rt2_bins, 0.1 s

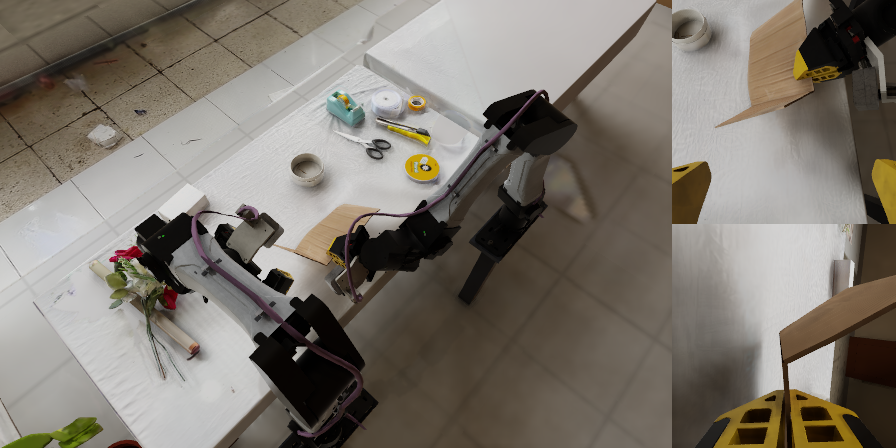R 221 60 74, 80 32 -50, 50 10 86, 2. L 243 203 202, -1 -70 -71, -100 1 1, 94. Camera -111 393 915, 37 -39 -84, -72 -69 0

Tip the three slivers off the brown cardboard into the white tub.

0 128 128 126 128 128 128 255 128 128 128 128 128 128 0
